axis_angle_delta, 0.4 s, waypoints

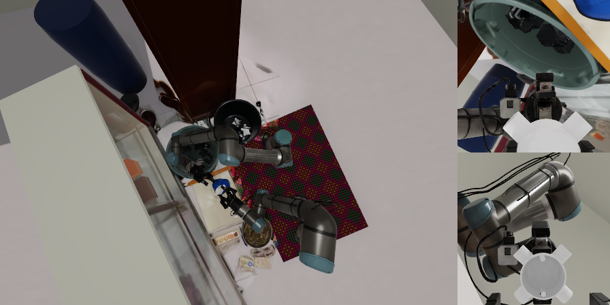R 560 -99 403, -53 79 30, 56 7 83, 76. L 512 -34 433, 52 -79 -32, 65 61 -46, 52. Camera 450 -31 1459, -6 -21 -98, -95 30 -1

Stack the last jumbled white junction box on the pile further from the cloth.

right position: -0.2 0.4 0.1; rotation: 0.78 0.62 0.06 0.9; gripper: 7.6
left position: -0.3 -0.4 0.2; rotation: -0.71 -0.52 -0.48 1.1; gripper: 1.2
